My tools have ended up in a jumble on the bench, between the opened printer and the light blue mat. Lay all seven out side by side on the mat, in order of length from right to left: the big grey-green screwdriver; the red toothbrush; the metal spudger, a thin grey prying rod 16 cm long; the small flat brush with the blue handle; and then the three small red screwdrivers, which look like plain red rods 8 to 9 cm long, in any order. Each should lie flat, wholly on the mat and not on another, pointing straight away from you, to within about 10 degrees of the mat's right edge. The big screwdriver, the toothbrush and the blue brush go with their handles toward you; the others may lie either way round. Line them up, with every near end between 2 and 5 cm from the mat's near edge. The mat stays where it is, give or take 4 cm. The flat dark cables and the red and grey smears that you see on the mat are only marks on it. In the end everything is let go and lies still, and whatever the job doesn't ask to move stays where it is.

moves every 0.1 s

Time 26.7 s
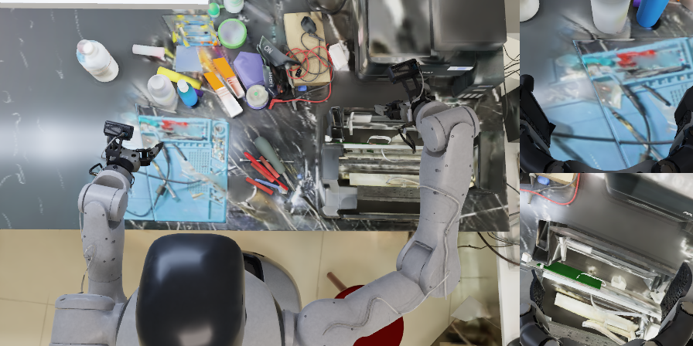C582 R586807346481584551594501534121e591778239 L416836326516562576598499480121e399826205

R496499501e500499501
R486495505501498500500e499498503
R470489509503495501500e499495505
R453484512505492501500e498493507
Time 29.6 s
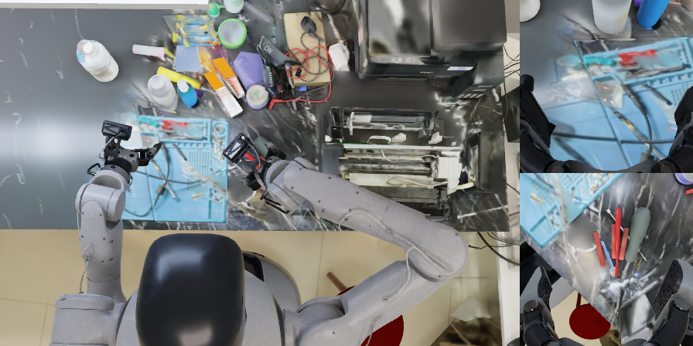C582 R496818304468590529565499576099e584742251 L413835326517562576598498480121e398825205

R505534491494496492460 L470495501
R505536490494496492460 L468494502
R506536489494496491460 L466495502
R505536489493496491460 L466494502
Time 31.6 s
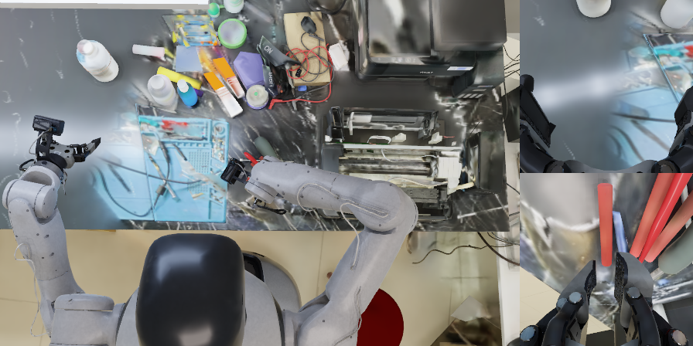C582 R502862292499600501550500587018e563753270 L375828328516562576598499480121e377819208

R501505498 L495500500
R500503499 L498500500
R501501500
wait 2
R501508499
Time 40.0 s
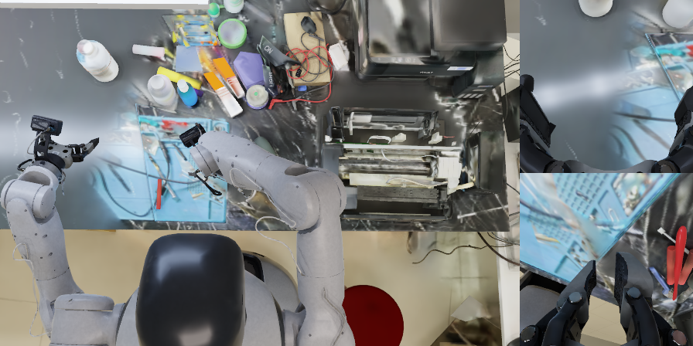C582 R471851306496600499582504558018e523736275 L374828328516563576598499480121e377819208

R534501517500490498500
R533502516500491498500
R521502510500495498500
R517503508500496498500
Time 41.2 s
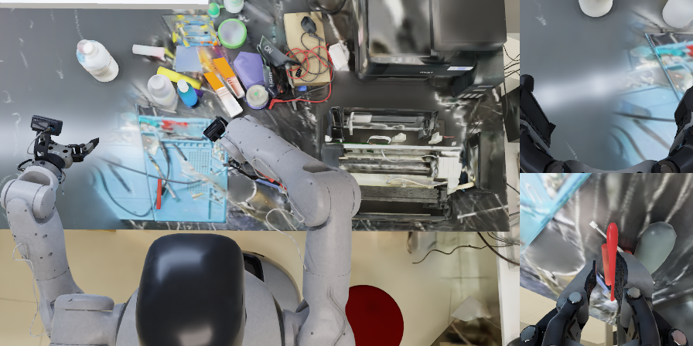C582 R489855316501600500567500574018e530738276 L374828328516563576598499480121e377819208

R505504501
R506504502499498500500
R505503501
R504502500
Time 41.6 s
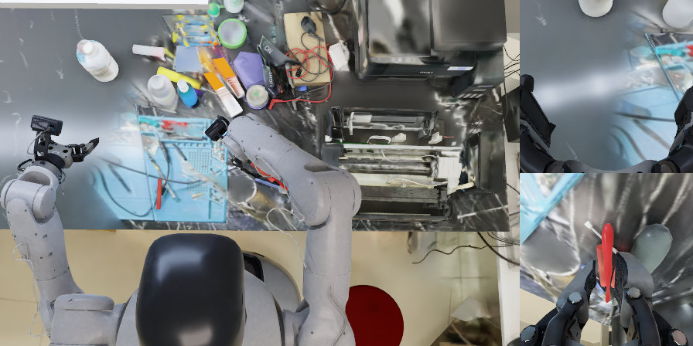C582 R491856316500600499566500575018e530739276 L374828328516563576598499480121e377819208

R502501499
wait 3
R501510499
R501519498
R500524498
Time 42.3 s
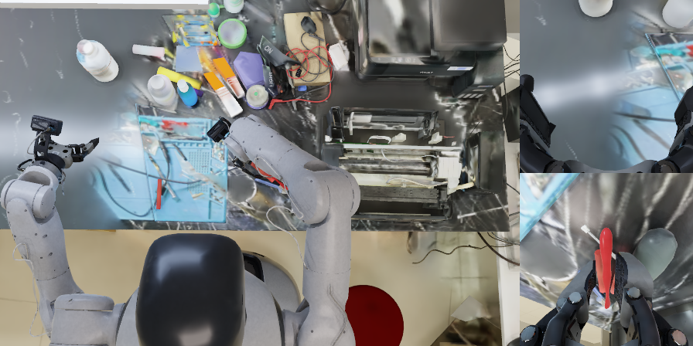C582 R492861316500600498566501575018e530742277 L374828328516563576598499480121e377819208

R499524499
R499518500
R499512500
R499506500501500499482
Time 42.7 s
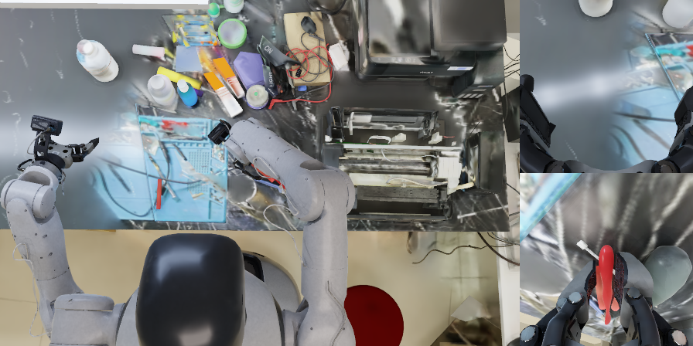C582 R492867316501600498566501575016e528747278 L374828328516563576598499480121e377819208

R499502500501500499482
R499501500500500500486
R499501500500500500486
R499500500500500500486
R500492499
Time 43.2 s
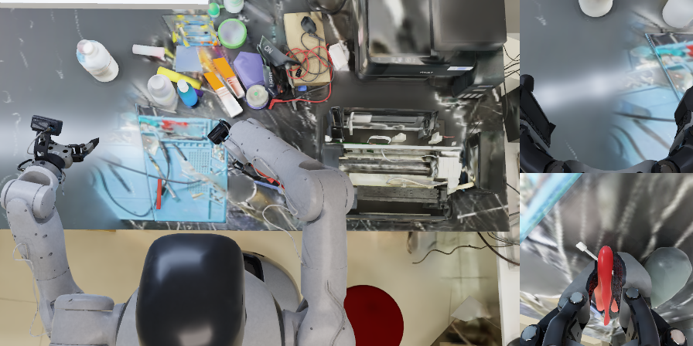C582 R491867316501600499566500575015e528746278 L374828328516563576598499480121e377819208

R500484499
R500474502
R500467503
R499478503
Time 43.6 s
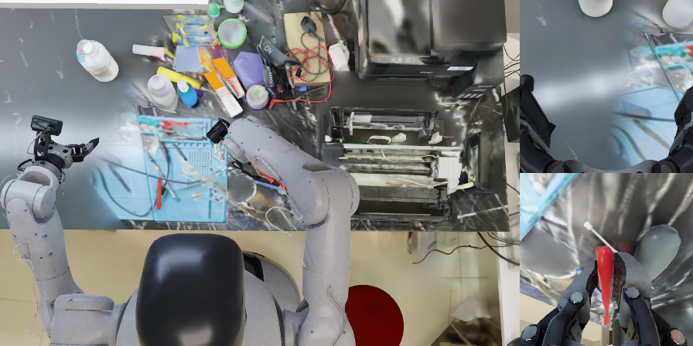C582 R491858316501600498566500575015e529740276 L374828328516563576598499480121e377819208

R499491503
R500498500
hold
R500498501
hold
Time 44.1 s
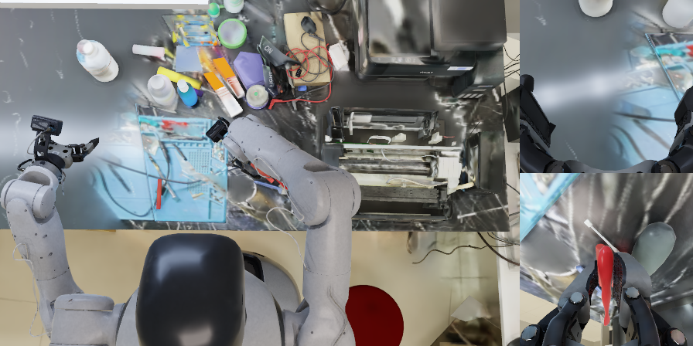C582 R491857316501600499566500575015e530739276 L374828328516563576598499480121e377819208

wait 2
R496500497500493500490
R492500494500486500490
R488500490500481500490
R488500489500480501490
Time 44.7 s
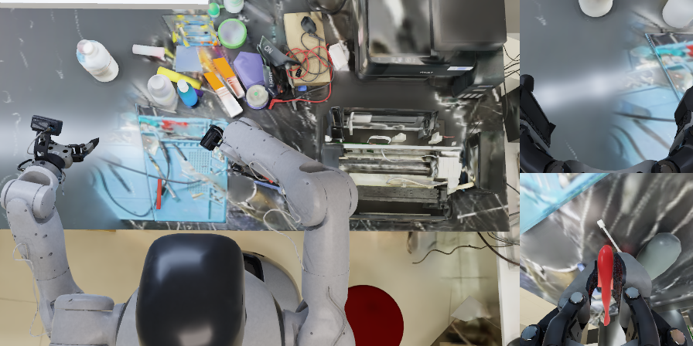C582 R488857313501600499549500587015e528738276 L374828328516563576598499480121e377819208

R488501489500480501490
R488501489500480500490
R488501488500480500490
R488501488500480500490
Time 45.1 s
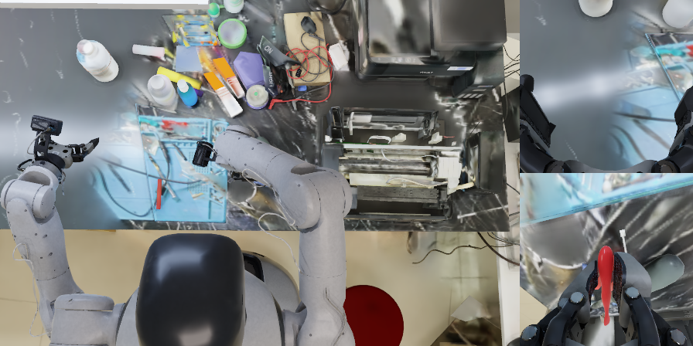C582 R484857309501600500522500598015e524736275 L374828328516563576598499480121e377819208

R488500489500480500490
R487500489500480500490
R487500488500480500490
R487501487500480500490e499502500
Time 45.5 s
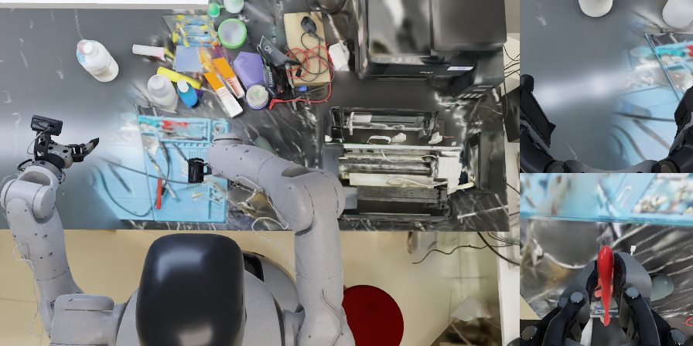C582 R479857305501600501493499600015e521735274 L374828328516563576598499480121e377819208

R487501488500480500490e501503501
R487501487499481501490
R488501487499481500490
R488501487500480500490
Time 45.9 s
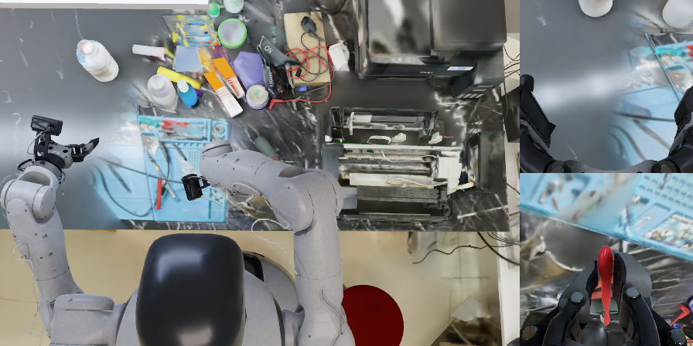C582 R475857301501600501465499594015e520736274 L374828328516563576598499480121e377819208

R487501488500480500490
R488501487499480500490e500506502
R487501487500480500490e503507503
R488502486499481500490
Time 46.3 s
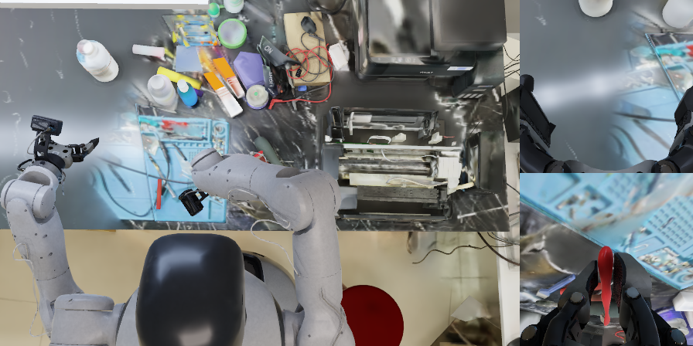C582 R470857297501600502439499579015e520737274 L374828328516563576598499480121e377819208

R488501486499481500490
R488501487499481500490
R488501486499480500490e499507502
R488502487500480499490e499508502
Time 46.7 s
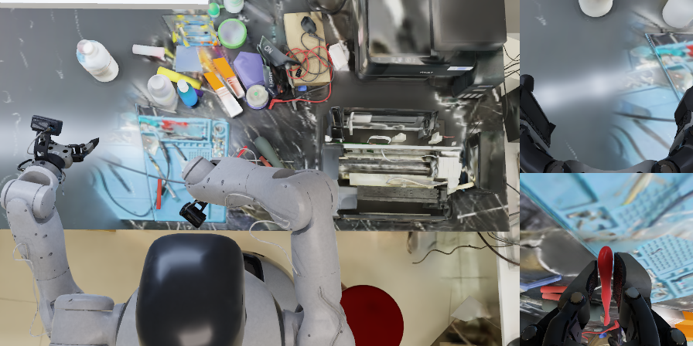C582 R466857293501600503419499559015e518738275 L374828328516563576598499480121e377819208

R487502485499481500490
R487502486499480500490
R488502485499480499490
R488502485499481499490
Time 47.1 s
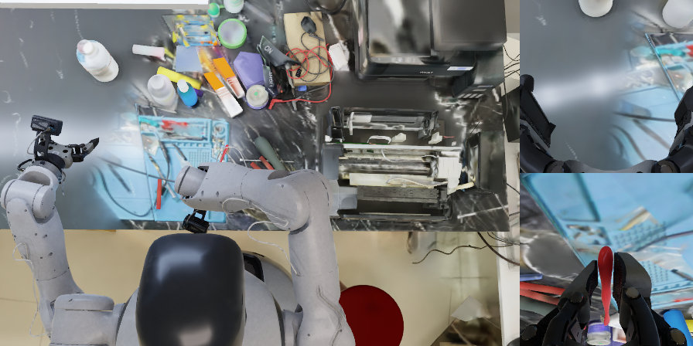C582 R461857289500600503406499533015e516740275 L374828328516563576598499480121e377819208

R488504486499480499490
R489507486499480499490
R491512488499485500490
R494514491500490500490
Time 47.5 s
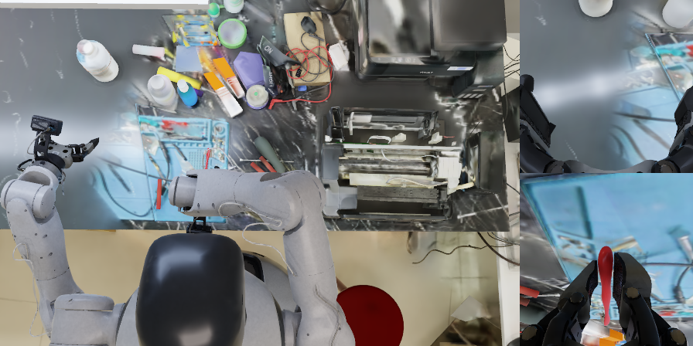C582 R457860285500600503400499509015e513742275 L374828328516563576598499480121e377819208

R496514494500493499490
R497512494499494499490
R498508495499496499490
R500507497
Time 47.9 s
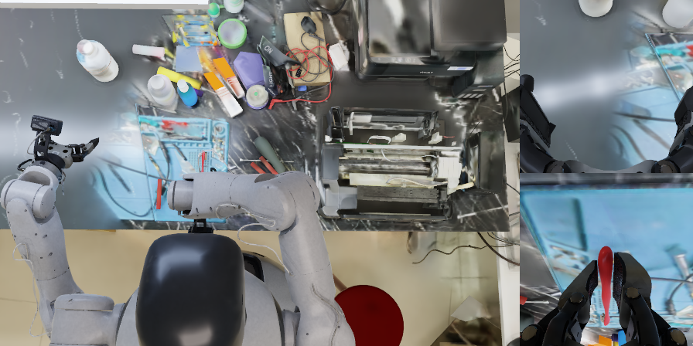C582 R455864284500600503400500503015e511744275 L374828328516563576598499480121e377819208

R501508498
R501508498
R500508498
R500508498
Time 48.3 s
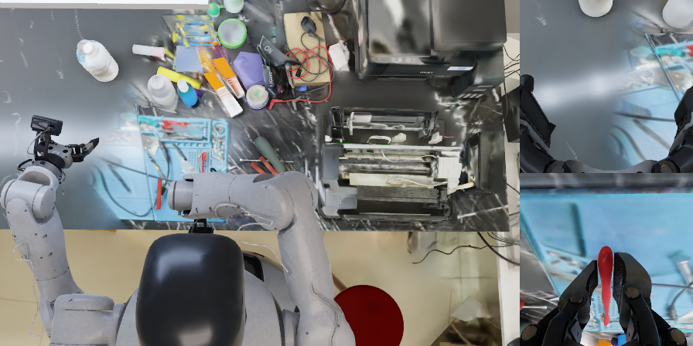C582 R455866284500600503400500503015e510746275 L374828328516563576598499480121e377819208

R501507498
R501504499500499500514
R501502499500499500507
R501501498
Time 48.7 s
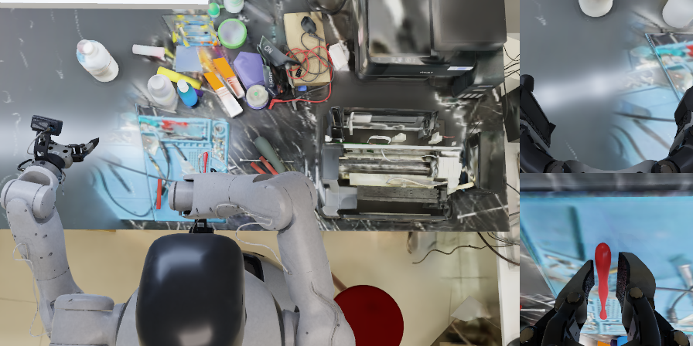C582 R455867284500600503400500502022e510747275 L374828328516563576598499480121e377819208

R501501498
R501501499
hold
hold
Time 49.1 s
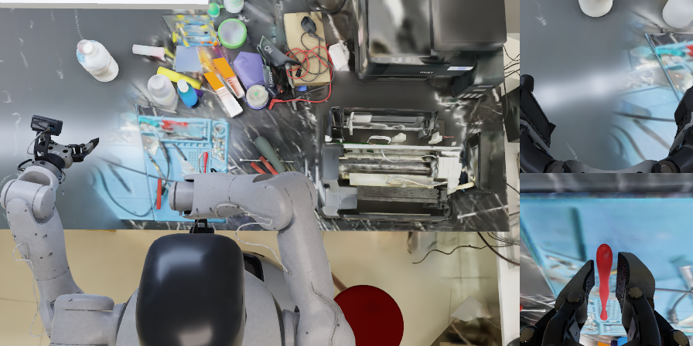C582 R456867283500600503400500502021e510746275 L374828328516563576598499480121e377819208

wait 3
R502482500500503500500
R503464501500505500500
R506467508501511501500
R511480511501517501500
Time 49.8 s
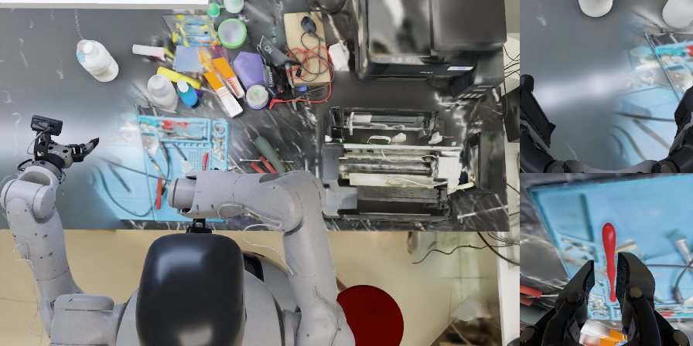C582 R458858284500600502401500514021e514740274 L374828328516563576598499480121e377819208

R514490510501519500500
R513494510501519501500
R513497509500518501500
R515498509500519500500e507493499
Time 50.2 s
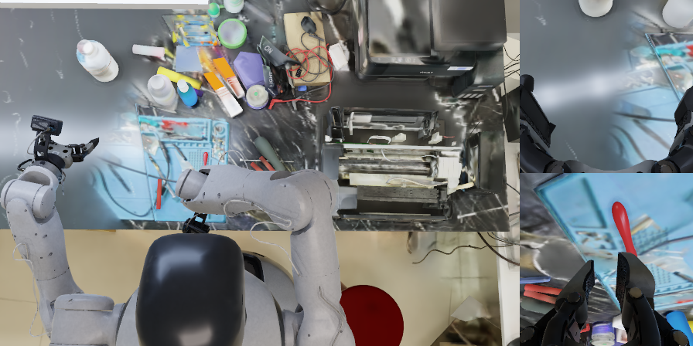C582 R463856287500600502409499541021e518738275 L374828328516563576598499480121e377819208

R515499509500519500500e507493499
R515499510501518500500
R515499510501519500500
R515498509500519500500
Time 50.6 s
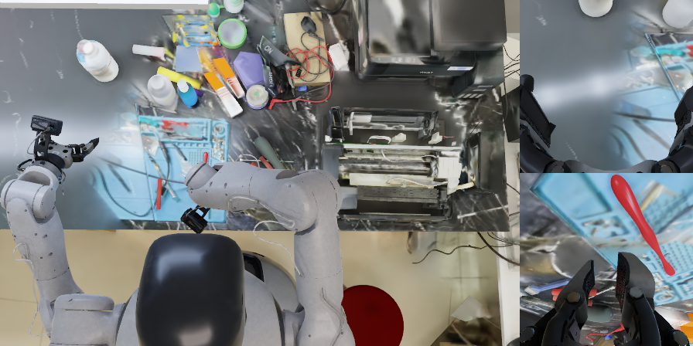C582 R468856290500600501424499565021e521736274 L374828328516563576598499480121e377819208

R515498509500519500500
R515499509500519501500
R515499509500518500500e515501502
R515499509500519500500
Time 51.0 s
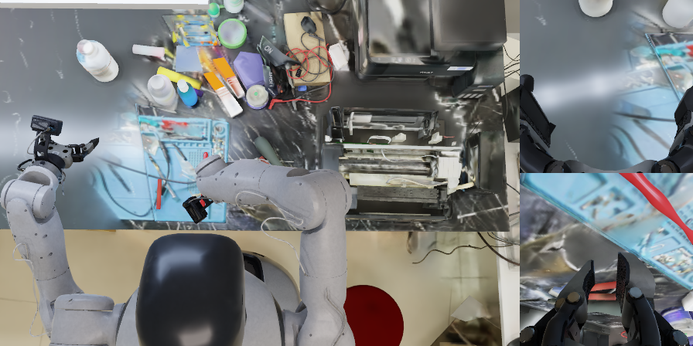C582 R474856293500600501444499583021e525736275 L374828328516563576598499480121e377819208

R512499508500519501500
R514499508500519500500
R515500508500519500500
R515499508500519500500
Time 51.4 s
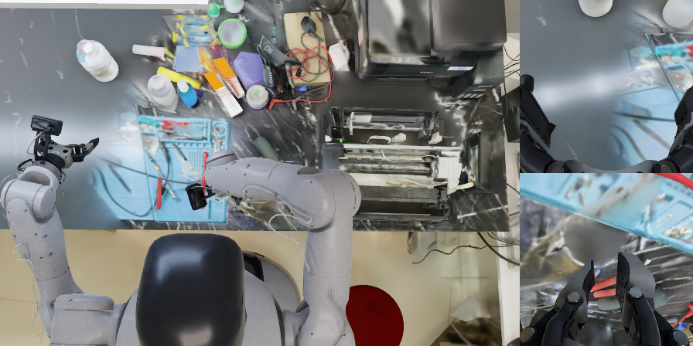C582 R478856296500600501470499595021e530736275 L374828328516563576598499480121e377819208

R515499508500519500500
R515499508500519500500
R515500508500519500500
R515500508500519500500
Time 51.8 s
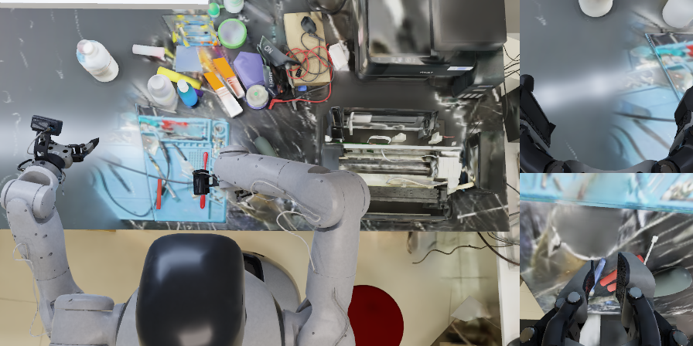C582 R484856299500600501497499600021e534736275 L374828328516563576598499480121e377819208

R515501508500519500500
R515501508500519500500
R515502507499519500500
R515502507499519500500
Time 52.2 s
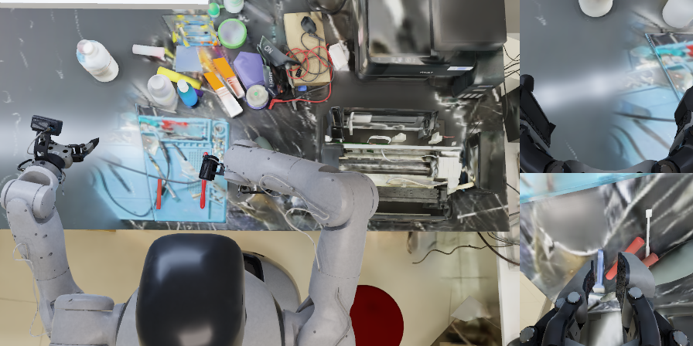C582 R489856302500600501525499597021e539738275 L374828328516563576598499480121e377819208

R515504508500519500500
R515505508500519500500
R514506506499517500500
R511506505499514500500
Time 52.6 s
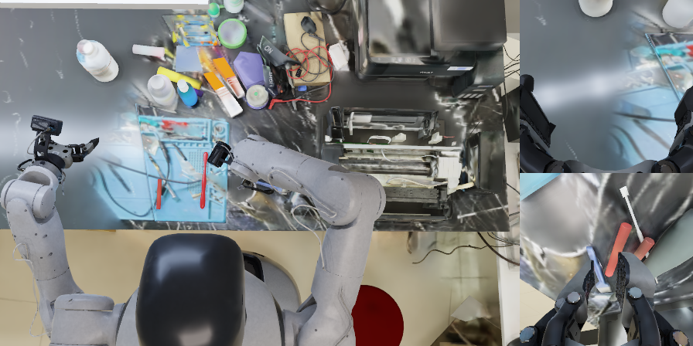C582 R495858305500600500548500588021e542740275 L374828328516563576598499480121e377819208

R509505504500511500500
R506503502500507500500
R505503502499506500500
R505504502500507500500
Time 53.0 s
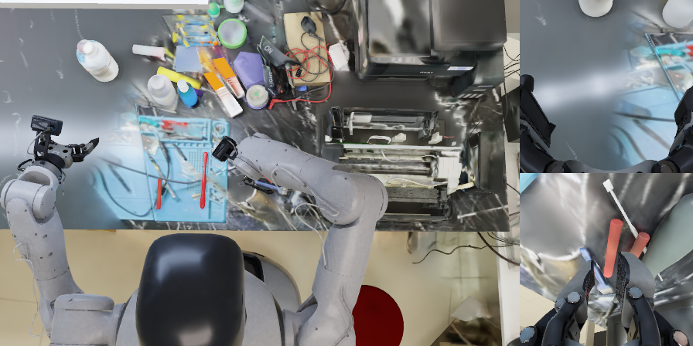C582 R497860306500600500557500582021e544742275 L374828328516563576598499480121e377819208

R506504503500507500500
R505504502499506501500
R504503502500505500500
R503502501500503500500
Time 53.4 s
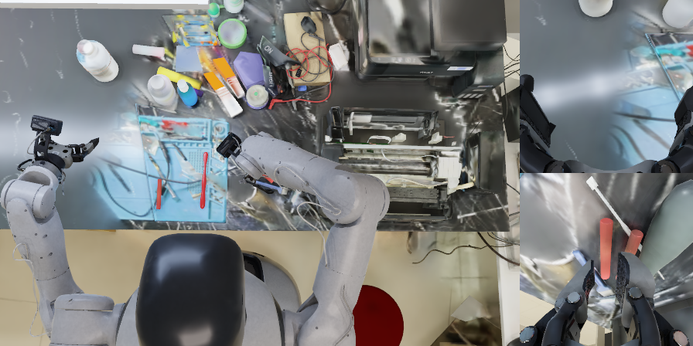C582 R498861307500600500563500578021e545743275 L374828328516563576598499480121e377819208

Re505504500
hold
hold
hold
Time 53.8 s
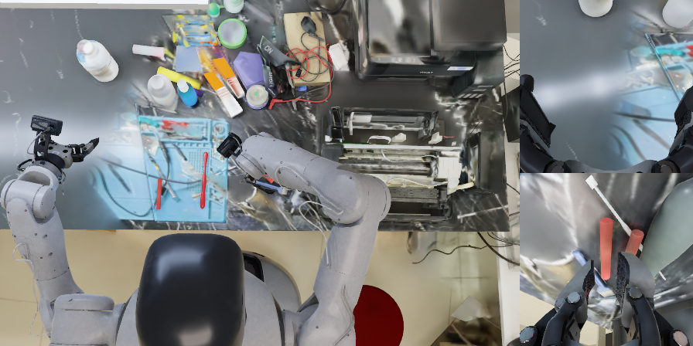C582 R499862307500600500564500577021e546744275 L374828328516563576598499480121e377819208

hold
R500509501500502500500
R499519501500503500500
R499520498
R500515497
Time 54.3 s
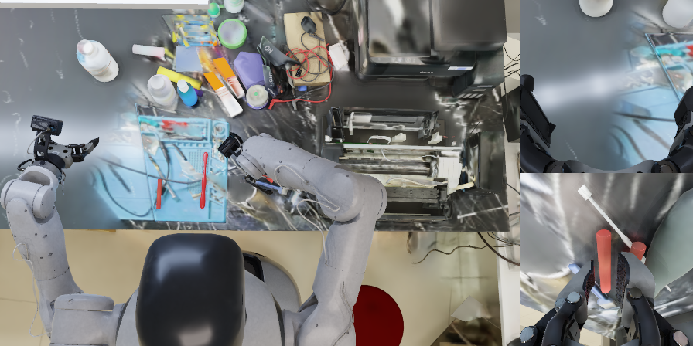C582 R499867307500600500566500575021e545748276 L374828328516563576598499480121e377819208

R500508499500500500478
R500503499500500500478
R500501500500499500489
R500501500500499500489
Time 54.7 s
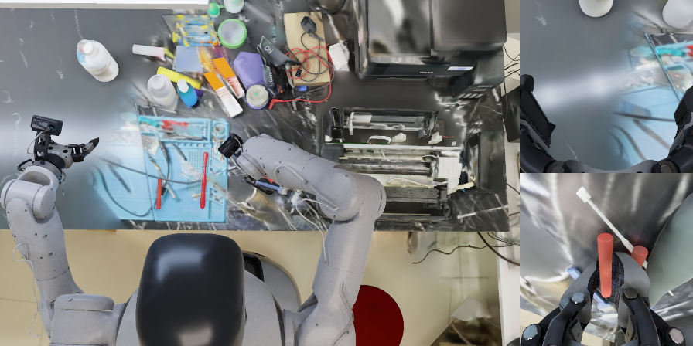C582 R499868307500600500566500575011e545749276 L374828328516563576598499480121e377819208

R500501500500500500489
R499492499
R499482499
R500469501
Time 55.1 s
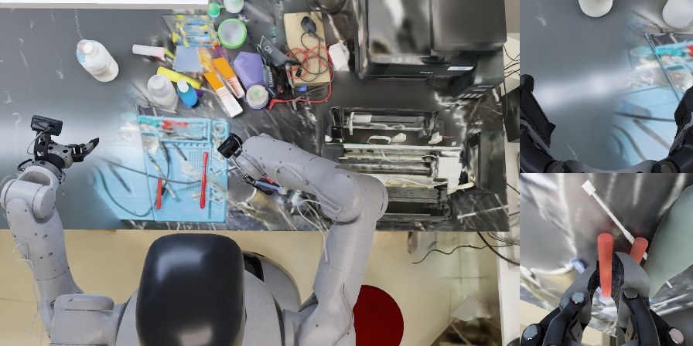C582 R499864306500600499566501575011e546746276 L374828328516563576598499480121e377819208

R500462502
R500475503
R499491502
hold
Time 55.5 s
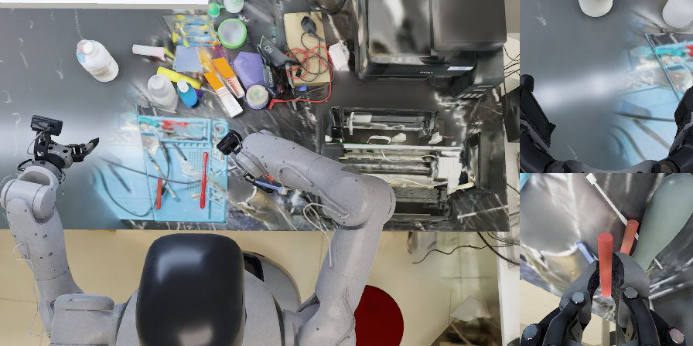C582 R498856307500600500566500575011e547741274 L374828328516563576598499480121e377819208

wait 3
R489499498500504500490
R477500495500508500490
R468501492500509501490
R466502491500510501490
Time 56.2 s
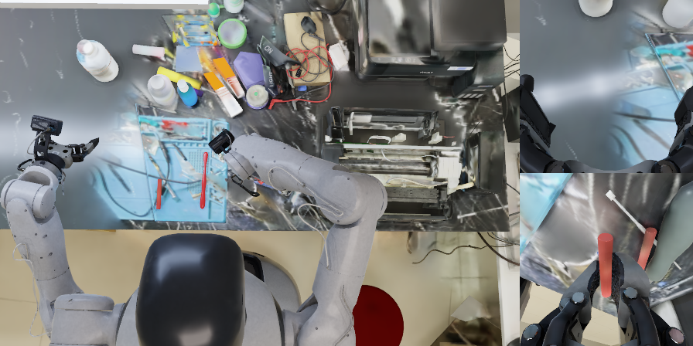C582 R490856305500600500575500566011e543743276 L374828328516563576598499480121e377819208

R465501492500510501490
R464501491500510501490
R464502492500510502490
R464502491499510502490
